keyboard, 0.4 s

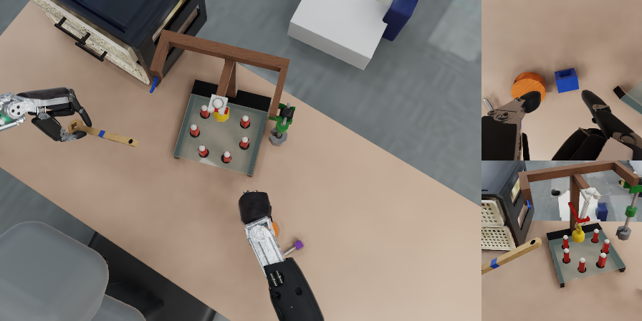R 45 1038 106, 11 98 16, -40 -10 91, 45, tips 22 11 163, 10 67 151, -2 34 79, -16 33 80, -26 24 71. L -318 913 279, 55 80 -24, 39 1 92, 12, tips -23 30 159, -10 52 146, 2 34 81, 17 32 80, 27 23 72. Camera 1097, 1 97 23, 100 -1 0

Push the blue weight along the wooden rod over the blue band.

R> a17 f11 s3 k3 q9 l7 x3 L> a1 f1 x12
